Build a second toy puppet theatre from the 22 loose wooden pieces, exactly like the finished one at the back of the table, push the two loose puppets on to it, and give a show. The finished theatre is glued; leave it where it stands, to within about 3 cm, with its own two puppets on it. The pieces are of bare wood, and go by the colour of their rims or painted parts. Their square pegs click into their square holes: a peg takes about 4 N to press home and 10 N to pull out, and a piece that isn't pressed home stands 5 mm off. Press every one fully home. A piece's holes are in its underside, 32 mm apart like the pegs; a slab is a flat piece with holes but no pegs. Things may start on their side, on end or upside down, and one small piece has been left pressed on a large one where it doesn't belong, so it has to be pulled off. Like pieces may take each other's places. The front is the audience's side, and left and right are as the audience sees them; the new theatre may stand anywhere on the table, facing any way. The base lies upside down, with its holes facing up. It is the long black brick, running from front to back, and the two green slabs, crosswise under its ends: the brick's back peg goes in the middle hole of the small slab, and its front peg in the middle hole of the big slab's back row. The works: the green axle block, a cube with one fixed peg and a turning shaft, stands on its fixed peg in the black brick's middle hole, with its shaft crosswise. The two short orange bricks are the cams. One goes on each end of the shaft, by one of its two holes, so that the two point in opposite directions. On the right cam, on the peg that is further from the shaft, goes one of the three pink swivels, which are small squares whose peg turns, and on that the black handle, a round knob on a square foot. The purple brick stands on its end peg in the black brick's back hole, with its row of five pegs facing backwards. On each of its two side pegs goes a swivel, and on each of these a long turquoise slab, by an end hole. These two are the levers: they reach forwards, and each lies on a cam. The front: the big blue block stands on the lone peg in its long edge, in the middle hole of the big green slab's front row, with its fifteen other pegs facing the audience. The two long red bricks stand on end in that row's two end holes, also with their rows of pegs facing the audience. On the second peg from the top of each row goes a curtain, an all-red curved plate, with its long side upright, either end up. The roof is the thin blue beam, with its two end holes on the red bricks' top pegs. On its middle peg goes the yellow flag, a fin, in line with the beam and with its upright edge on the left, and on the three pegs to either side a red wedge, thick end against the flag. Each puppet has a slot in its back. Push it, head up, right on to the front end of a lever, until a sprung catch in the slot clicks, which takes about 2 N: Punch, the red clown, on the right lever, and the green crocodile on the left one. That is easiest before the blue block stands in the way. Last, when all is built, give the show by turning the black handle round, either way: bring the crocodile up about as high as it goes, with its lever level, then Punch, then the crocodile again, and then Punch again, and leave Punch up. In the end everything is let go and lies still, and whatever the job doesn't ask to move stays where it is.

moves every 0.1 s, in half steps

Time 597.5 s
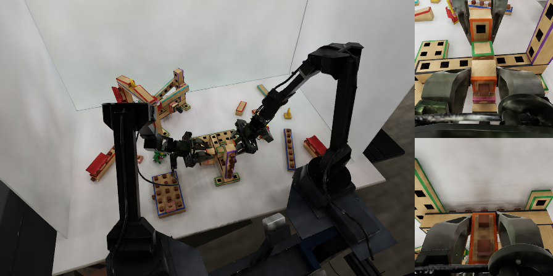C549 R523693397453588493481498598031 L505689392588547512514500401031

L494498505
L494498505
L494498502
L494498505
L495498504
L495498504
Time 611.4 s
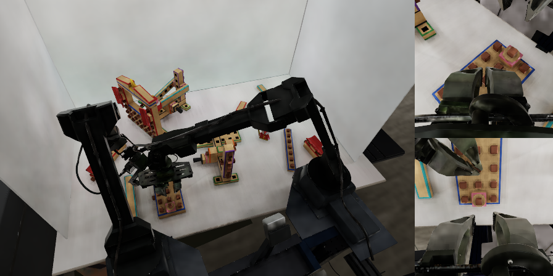C549 R468674341498600499404498474024 L464688354564567462450500413002

R479550491507492502500
R489530512
R493512517
R496500514
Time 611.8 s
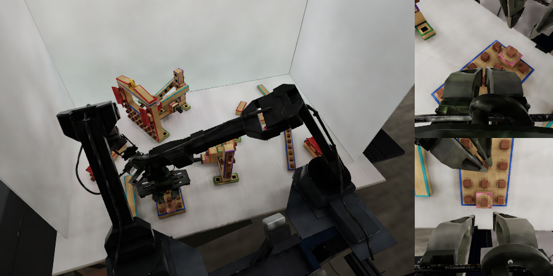C549 R467679340498600501404498471024 L464688354564567462450500413002

R496500511
R497500508
R500500506
hold
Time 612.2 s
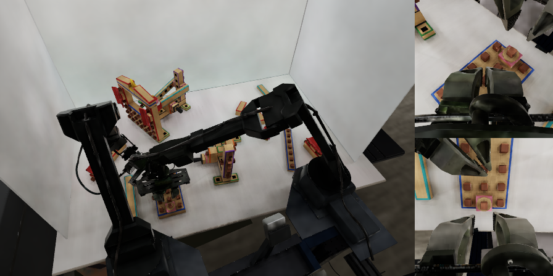C549 R466680341498600501404498472024 L464688354564567462450500413002

hold
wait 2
R497514497 L500506497499500498500
R495532497 L500512497
R495546494 L500514497
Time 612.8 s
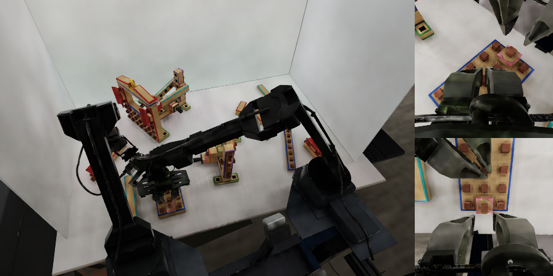C549 R466683341498600501404498472024 L464689353565566462450499414002

R496552495 L500514500
R502548496 L500514500
R507546496 L500514500
R510532497 L501508502
